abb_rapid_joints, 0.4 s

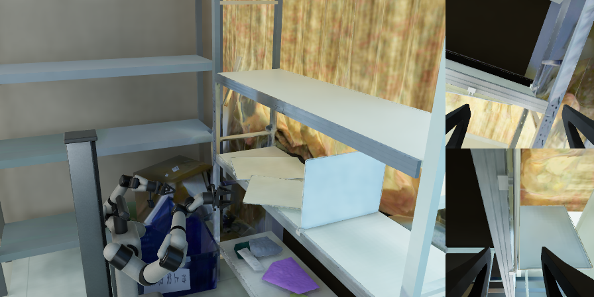R joints 40 142 117 -126 1 84 -56, 518 -147 17, 97 -24 0, 0 0 100, 48. L joints 34 70 127 -138 19 -47 -79, 320 252 -98, 94 -1 -35, -11 94 -33, 89. Torso joints 120. Base. Camera -82 -1690 855, 32 88 -34, 94 -34 0
T_ROB_R: MoveAbsJ [39.5,141.7,116.7,-126.0,1.0,84.4,-56.0], vmax, fine, tool0;
T_ROB_R: g_MoveTo 47.9;
T_ROB_L: MoveAbsJ [33.7,70.4,126.9,-138.1,19.4,-47.1,-78.9], vmax, fine, tool0;
T_ROB_L: g_MoveTo 89.0;
Set_torso [120.0];
Set_base [0.0,0.0,0.0];

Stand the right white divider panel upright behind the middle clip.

T_ROB_R: MoveAbsJ [37.0,148.3,108.3,-119.0,-0.5,88.6,-55.5], vmax, fine, tool0;
T_ROB_R: g_MoveTo 47.5;
Set_base [0.0,-0.1,0.0];
